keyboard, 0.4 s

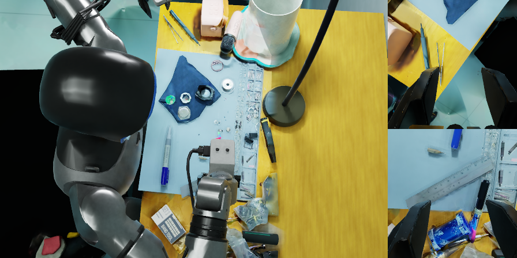R 51 833 116, 0 96 28, 100 2 -6, 54. L -86 776 513, 18 94 -30, -86 0 -51, 42. Camera 915, 0 96 27, 100 0 0

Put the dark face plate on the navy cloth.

R> a1 x1 L> d2 f2 s1
